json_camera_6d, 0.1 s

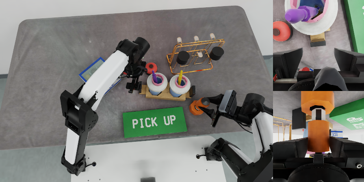R 291 54 721, -74 -25 63, -53 79 -30, 42. L 11 -45 747, 18 38 91, -21 92 -34, 68. Camera 796, -1 -35 -94
{"right": {"position": [0.291, 0.054, 0.721], "rotation": [0.423, 0.554, 0.717, -0.528, 0.794, -0.301], "gripper": 0.042}, "left": {"position": [0.011, -0.045, 0.747], "rotation": [0.961, 0.133, -0.244, -0.213, 0.916, -0.339], "gripper": 0.068}}

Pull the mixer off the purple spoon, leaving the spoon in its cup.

{"right": {"position": [0.293, 0.056, 0.732], "rotation": [0.429, 0.548, 0.718, -0.528, 0.797, -0.293], "gripper": 0.027}, "left": {"position": [0.010, -0.045, 0.748], "rotation": [0.961, 0.132, -0.244, -0.212, 0.916, -0.340], "gripper": 0.068}}
